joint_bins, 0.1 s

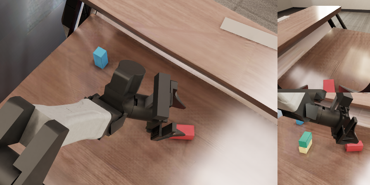R joints 2 95 39 20 52 36, 375 -101 63, 54 -76 -36, -84 -54 -11, 65. Camera 56 -212 834, 37 27 -89, 59 -80 0

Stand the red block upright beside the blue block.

128 133 129 127 128 128 223
